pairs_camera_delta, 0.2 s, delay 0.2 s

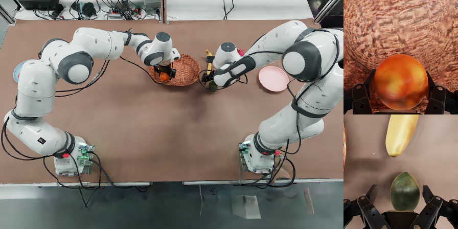R 261 -197 1225, -2 37 93, 100 0 2, 84. L -41 -243 1227, -1 37 93, 95 31 -11, 67. Camera 1101, 1 -37 -93

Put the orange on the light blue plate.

R: position x=+52 y=-21 z=-50 rotation rx=+0.1 ry=-2.4 rz=+0.7 grip=-43 | L: position x=-23 y=-26 z=-66 rotation rx=-0.5 ry=-0.6 rz=-1.2 grip=-40
